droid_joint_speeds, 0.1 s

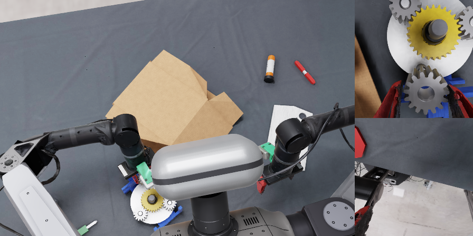R joints 25 119 -24 -2 -88 83, 154 -245 155, -29 5 -96, 21 -97 -11, 98. L joints -22 150 -59 3 85 69, 275 116 94, -33 -9 -94, -34 94 3, 42. Camera -26 80 1287, 36 -8 -93, -22 -98 0

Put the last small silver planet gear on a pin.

[0.00, 0.00, 0.00, 0.00, 0.00, 0.00, 0.00, 0.04, 0.03, -0.06, 0.04, 0.01, 0.14, 1.00]
